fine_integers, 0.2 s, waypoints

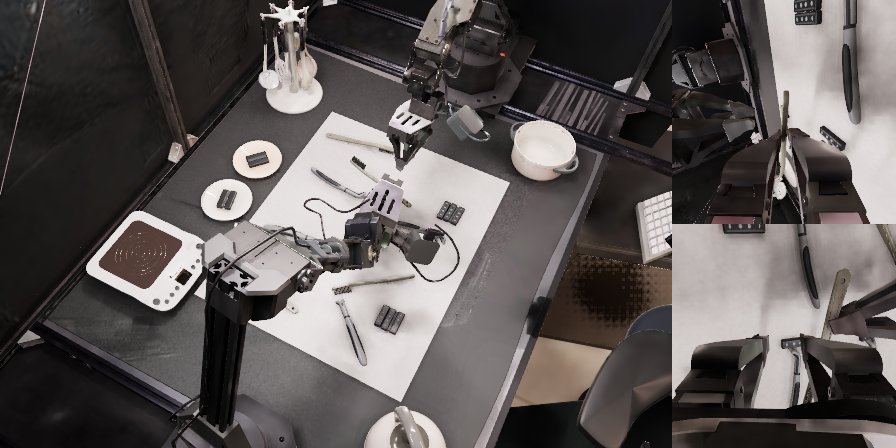R 0 -116 102, -4 31 -95, 6 95 31, 23. L -1 -54 83, 17 -88 -44, 11 46 -88, 3. Camera -244 589 989, 27 -49 -83, -88 -48 0
20,-11647,10229,-874,-30544,-4847,2310,-88,-5392,8316,32,25123,-15289,293

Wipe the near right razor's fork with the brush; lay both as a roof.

-2015,-10279,9953,160,-30744,-3952,2328,1446,-3383,7697,1249,25348,-14285,0
